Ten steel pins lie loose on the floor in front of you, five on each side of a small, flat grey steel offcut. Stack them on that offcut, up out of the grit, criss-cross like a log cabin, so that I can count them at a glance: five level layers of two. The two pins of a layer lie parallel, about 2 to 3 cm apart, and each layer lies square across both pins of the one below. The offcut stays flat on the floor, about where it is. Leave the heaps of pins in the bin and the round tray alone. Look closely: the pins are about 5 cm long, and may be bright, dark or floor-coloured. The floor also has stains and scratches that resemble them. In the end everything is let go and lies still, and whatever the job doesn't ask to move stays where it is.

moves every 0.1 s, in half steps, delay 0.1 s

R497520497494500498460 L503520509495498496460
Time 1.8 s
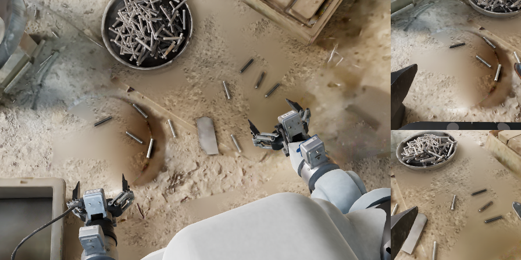C580 R540809324462559571588499547102e612732197 L445811283488562578599498517102e464730142

R496540494491500495460 L506540521490496492460
R488550492483500493460 L512548542483490486460
R485552489476502488460e497534535 L516546554478486484460e492578569
R484528497485502493460e506524533 L512522546487492489460e473554550
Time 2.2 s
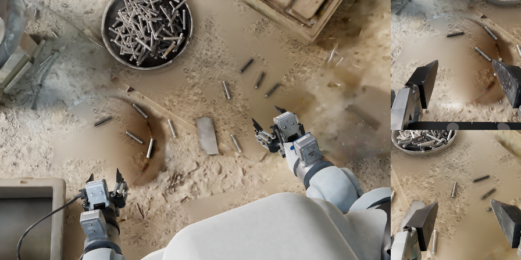C580 R539819321467570564589500546050e611736200 L447821289489572568597492524048e465740150

R480522496485498493466 L514520547487494489468
R483536486476500488482 L516538547477488486484
R478536491475500488493 L520534568476484484494e413570606
R475534492474500489500e566528635 L520532569476484484500e325550624
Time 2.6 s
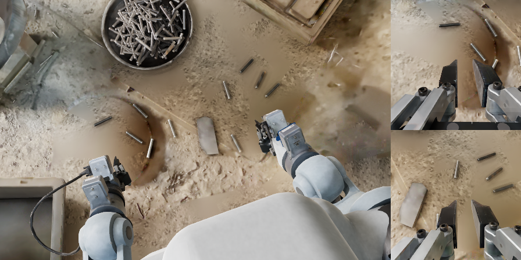C580 R537825319472579554588500547017e612741209 L450826296491580559594487532017e462751163

R480534491475502488500e625502723 L513540563470486488500e347544642
R488542486473496481500e604498736 L518542567468486488500e408544655
R486548479469494479500e549502711 L515536572471486491500
R485542489473494481500e508506675 L511534569473484491500
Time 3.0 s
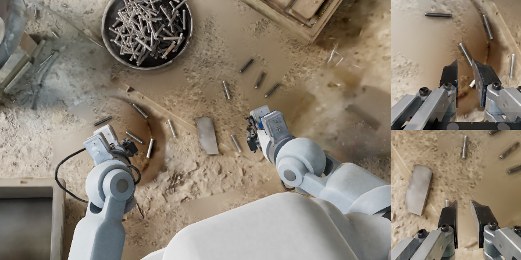C580 R533834314480592535590502544016e623745241 L454834309495592538587485548016e442760191

R482536496476496482500 L518538567472482489500e514526637
R480538496476498484500 L515538564471480491500e519516636
R483540494475500486500e462508612 L513540563473480493500
R485538499479500487500e462504599 L513540557475482494500
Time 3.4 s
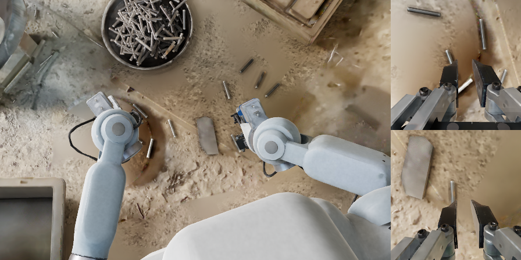C580 R530841311490598518590501545016e621747264 L458841320498598521579489560016e444765214

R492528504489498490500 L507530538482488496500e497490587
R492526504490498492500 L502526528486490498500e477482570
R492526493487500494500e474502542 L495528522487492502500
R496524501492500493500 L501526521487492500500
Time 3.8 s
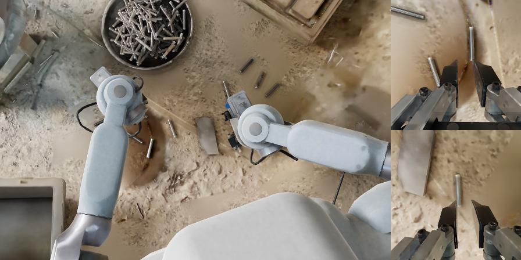C580 R528847310496600507589501545016e615747277 L460846328500600509573494568016e445763232

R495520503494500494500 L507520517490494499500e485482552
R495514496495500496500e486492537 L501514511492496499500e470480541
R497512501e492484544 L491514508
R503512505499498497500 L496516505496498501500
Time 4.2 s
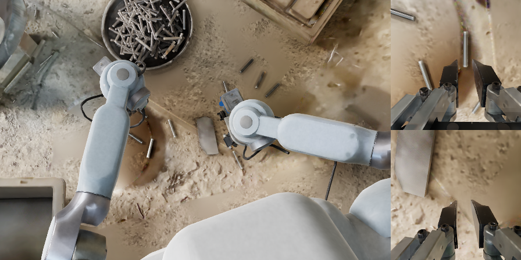C580 R527850309499600502590500544016e611747283 L461850331500600503571498571016e443760241

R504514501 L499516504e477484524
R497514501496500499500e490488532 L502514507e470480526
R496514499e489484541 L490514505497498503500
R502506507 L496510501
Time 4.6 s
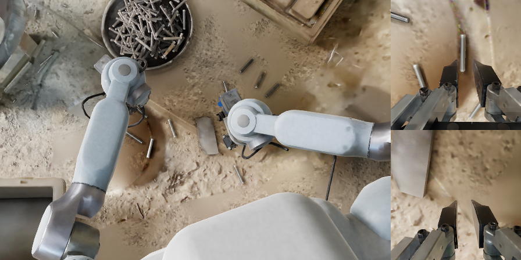C580 R526853309499600500590501545016e610745288 L461853332500600501570500572016e440758245

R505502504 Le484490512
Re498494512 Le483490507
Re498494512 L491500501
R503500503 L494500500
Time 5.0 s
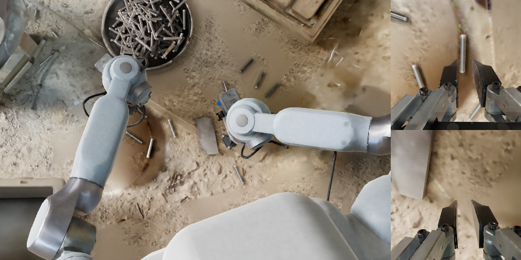C580 R526853309500600500589500545016e609744291 L462853332500600500569500572016e439756247

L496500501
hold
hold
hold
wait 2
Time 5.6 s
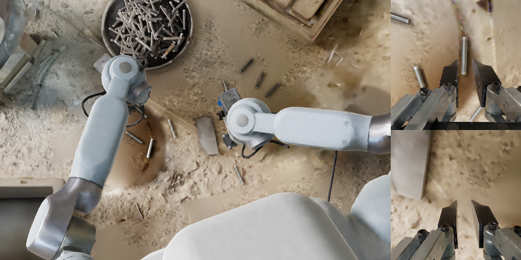C580 R527853309500600500589500545016e610743291 L461853332500600500569500572016e438756247

hold
R502494473 L501514498
R503486444 L503526497
R504494404 L504532495e487490513
R503506387498500499500e509504484 L509530497e484486516
R503518406e500504494 L496522499
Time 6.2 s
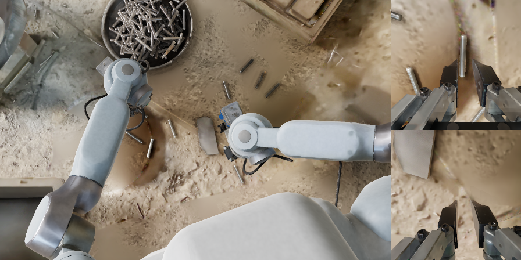C580 R527852299500600501590500543016e611744289 L463858332501600500569499573016e438756248

R503524440 L495516496
R499514477 L499508497
R499506485 L502504501e484488512
R497502495 L503504503e481486513
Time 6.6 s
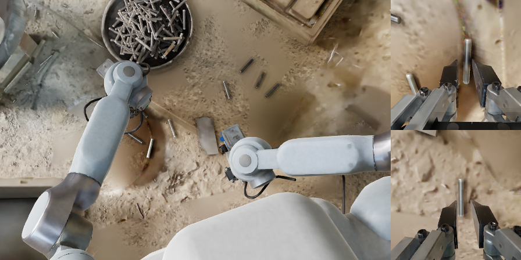C580 R528855289501600500590499544016e611744288 L462861331501600500569500573016e437754250

R497500497 L495502503
R497500497e495494515 L498502499
R497500495e494492517 L500504500
Le490492505
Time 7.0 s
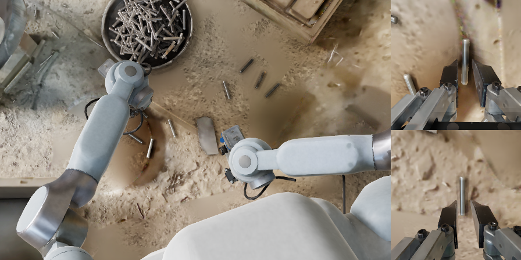C580 R528856288501600500590500544016e611744289 L462861331500600500569500572016e435753252

Le490492505
L499502497
L499502496
L499502496
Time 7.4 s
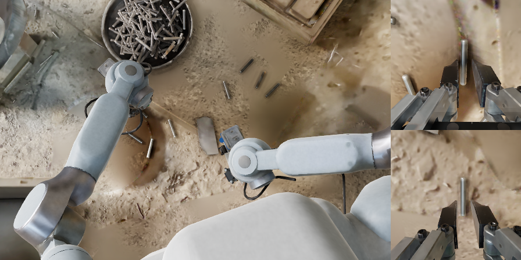C580 R528856288500600500590500544016e611744290 L462861332500600500569500572015e434752253

L499502497
hold
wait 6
R500514500500504500500
R501530498500508500500 L499500497
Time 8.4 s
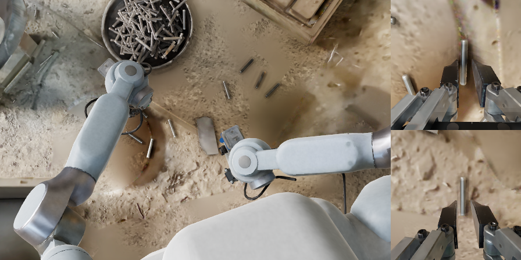C580 R528856288500600500590500543016e611744290 L462861332500600500569500572015e434752253

R501528496
R500518494
R499510497 Le487490506
R499508496 Le485488508
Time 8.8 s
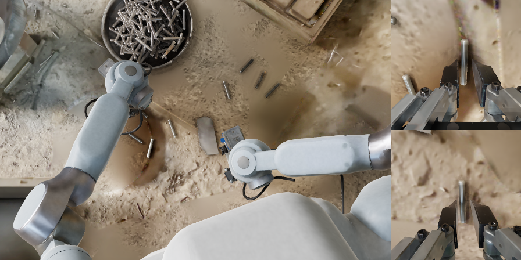C580 R528860288500600500591500541016e610745289 L462861332500600500569500572015e433752253

R499506496
R497506495
R497504495
R499504496
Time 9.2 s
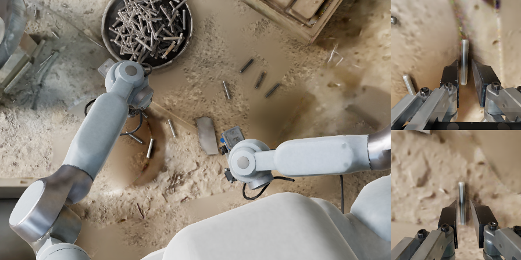C580 R528861288500600500591499541016e609745289 L462861332500600500569500572015e432750254

R499504496
R499504496
R499502497
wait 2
R499502497
R499502497500498500500
R499502497500498500483
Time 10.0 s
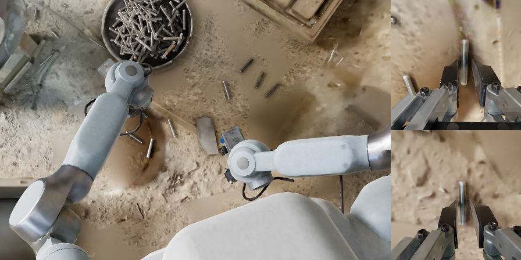C580 R528861288501600500591499541016e609745289 L462861332500600500569500572015e432750254

R499502497500498500483
R500502500500500500491
R500500500500500500493
R500500500500500500493
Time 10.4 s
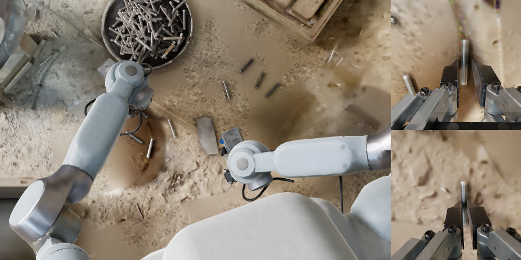C580 R528861288500600500591500541007e609745289 L462861332500600500569500572015e432750254

R500500500500500500493
R500486500
R500472500
R488460519500510500493
R474456542502520501493
R446462583503538503493
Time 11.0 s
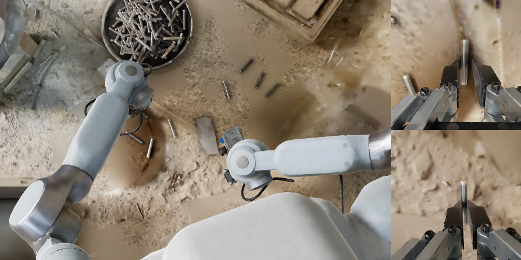C580 R528857288502600499593499537007e609745289 L462861332500600500569500572015e432750254

R425472602501550503493
R426486613504552501493
R434496605504548501493
R457508574502534501493
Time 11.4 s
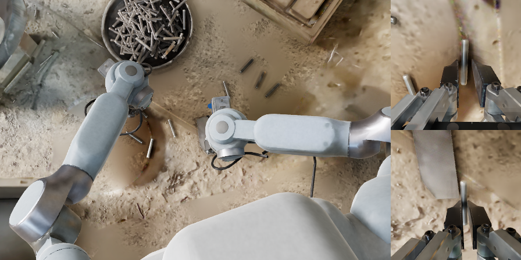C580 R514853305500600500600500506007e600749292 L462861332500600500569500572015e432750254

R472512554500524500493
R489508526501512498493
R495500515
R498496508
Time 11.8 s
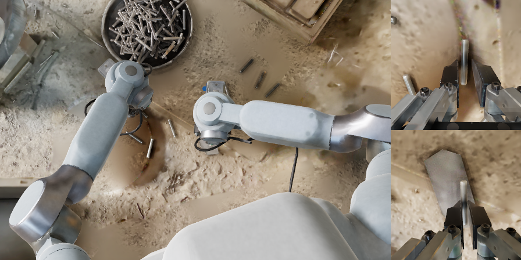C580 R510855313500600500600499492007e593752293 L462861332500600500569500572015e432750254

R499496508
R499496508
R499496508
R499498504
R499498504
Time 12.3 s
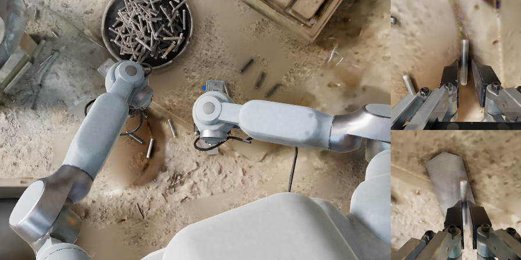C580 R509855313501600500600499492007e593752293 L462861332500600500569500572015e432750254

hold
hold
hold
hold
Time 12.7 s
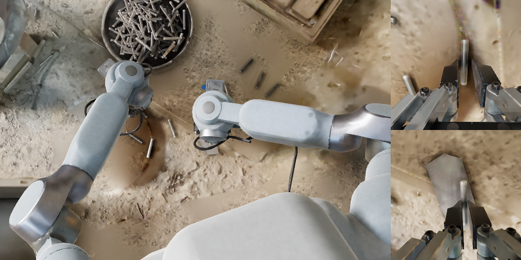C580 R509854314501600500600499492007e593751293 L462861332500600500569500572015e432750254

hold
R500508500
R501516503
R502518501
R503518497
R502514494 L501502498
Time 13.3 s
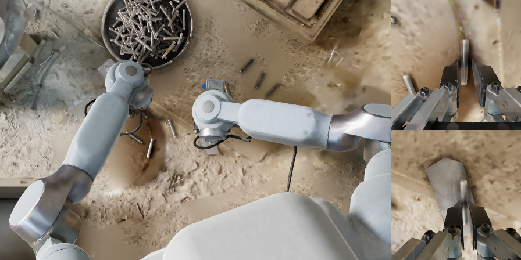C580 R509856315500600501600500492007e592752293 L462861332500600500569500572015e432750254

R502510494 L501502496500502500500
R502506494498500499514e501494509 L501502496500502500484e490492505
R502504494498500499509e501494509 L501502496500502500484e490492505
R504502499500500500507 L499502497500502500491
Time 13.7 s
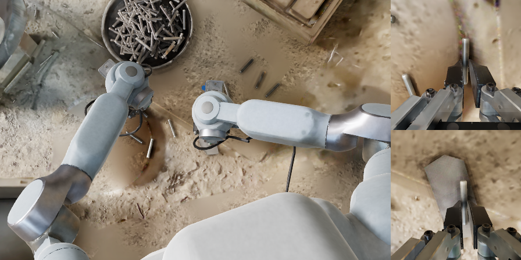C580 R509858314500600500600500492012e591752293 L463861331500600500570499572008e431750254

R506502500 L498500499500500500493
R505502497 L498500499500500500493
L498500499500500500493
R501488498 L498486499
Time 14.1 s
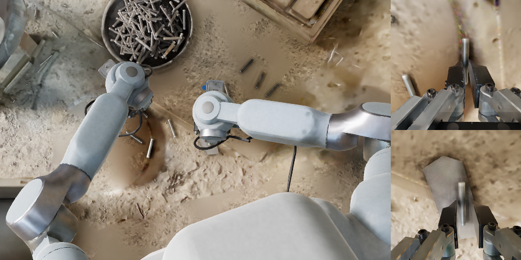C580 R509858314500600500600500492016e592751294 L463862331500600501570499571007e430749254

R501474498 L498472499
R518472516500508500500 L521462500501510498493
R535476534502518501500 L544458500503520497493
R568484558502532501500 L573464488503536497493
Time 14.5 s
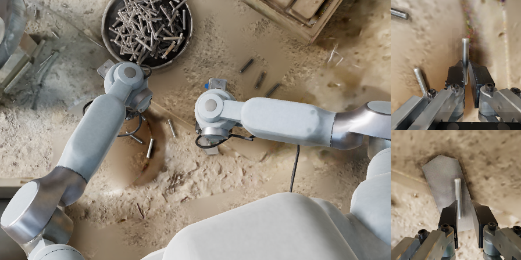C580 R513854317501600500599499486016e596749294 L464857329500600499574501567007e429749253

R584490565500540500500 L592470477503548499493
R598496574500544500500 L607478469501556498493
R594498574500544500500 L611482469501558496493e509486530
R598502574501544498500 L606488471503556499493e510482539
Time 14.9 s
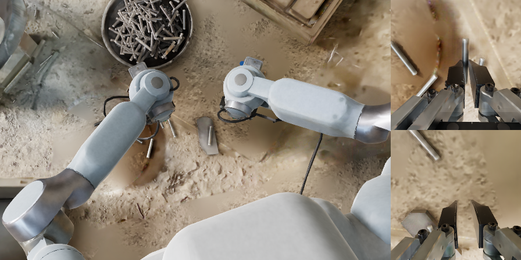C580 R528852328500600500592500461016e605745293 L479854322500600499591501542007e429749254

R596504573500544500500 L602488472503556499493
R592508568500540500500 L599494473503552499493
R587512564501538498500 L590498476503546499493
R560516543501528498500 L568502484501534498493e521476547
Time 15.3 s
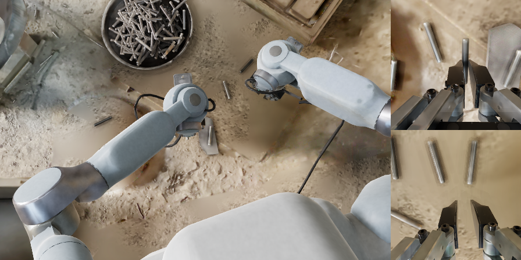C580 R546853342500600500577500436016e612742291 L496854315499600499600501506007e433747260

R541518528500518500500 L549504493501524498493e513468550
R518512510500508500500 L515500507504512501493
R509504505 L506496506
R500502500 L508494509
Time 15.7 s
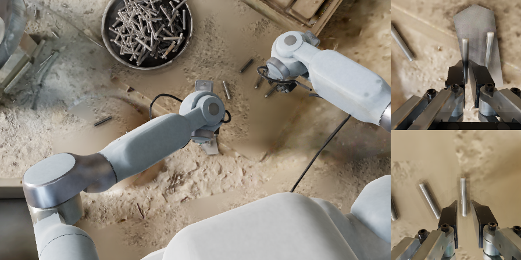C580 R553856347500600500570500428016e613741291 L503856313499600499600500492007e436744266

L508492509
L508492509
L506492508
L507494504
L507496504
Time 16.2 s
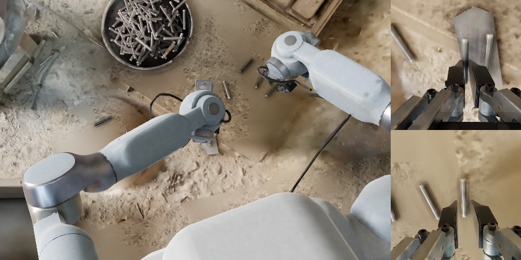C580 R553856347500600500570500428016e613741291 L504855313500600500600500492007e435743266

L503498503
hold
hold
hold
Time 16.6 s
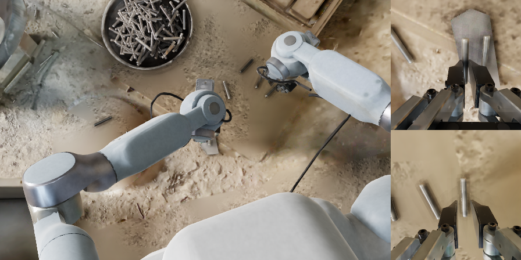C580 R553856347500600500570500428016e612742291 L504855314500600500600500492007e436743266

L500508500
L502516501
L499520497e506486519
L497520495e505482525
L491512501
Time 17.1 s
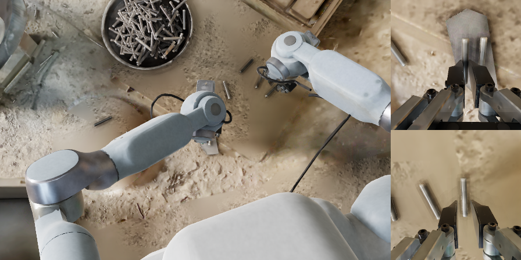C580 R553856347500600500570500428016e612742291 L505858314501600500600499492007e437742268

L494506500
L499504497498500499514
L501502498498500499509e501490511
L498502499499500502507e501490511
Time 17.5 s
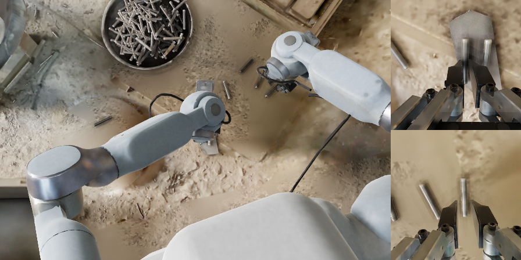C580 R553856347500600500570500428016e612742291 L505858313501600500600499492016e437741270

hold
hold
hold
L501488498
L501474498
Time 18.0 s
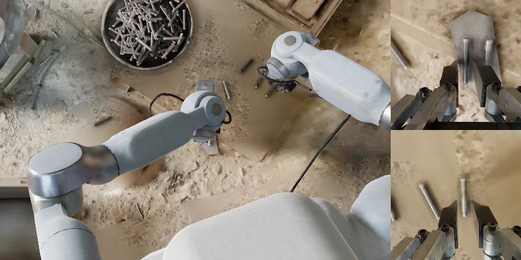C580 R553856347500600500570500428016e612742291 L504858314500600500600500492016e436740270

L475472507501484498500
L448476517501466498500e456482492
L415490523500450500500e449486481
L407498529502444501500
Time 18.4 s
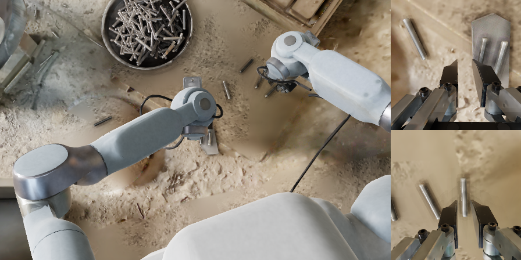C580 R553856347500600500570500428016e612742291 L498854315501600500600499508016e431738269

L425510518500456500500
L451518509498472499500
L482512503498486499500
L491506501
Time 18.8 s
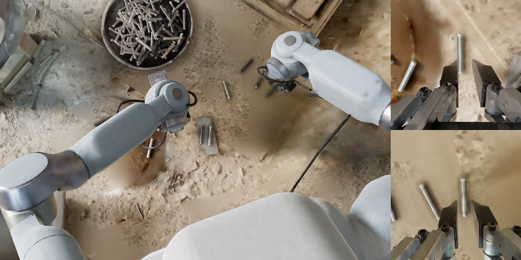C580 R553856347500600500570500428016e612742291 L485856319501600500594499534016e425738265

hold
hold
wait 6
L499512497
L499526497
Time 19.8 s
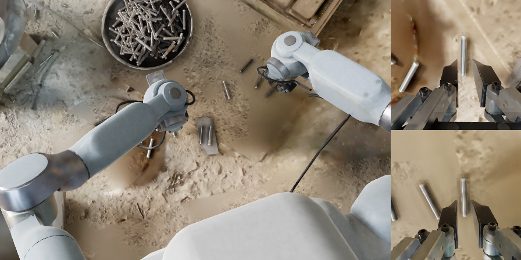C580 R553856347500600500570500428016e612742291 L484857319501600500593500535016e426739265

L499528497
L499524497
L500514500
L501508498
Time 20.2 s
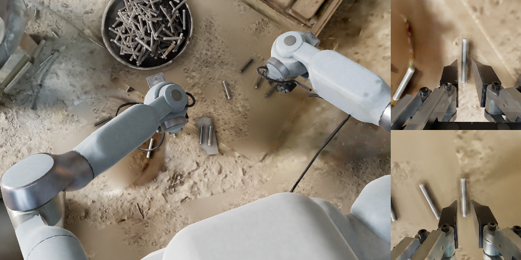C580 R553856347500600500570500428016e612742291 L484861319500600500593500536016e427740265

L500502500500502500484
L500502500500502500484
L498502499502500501491
L498502499502500501493
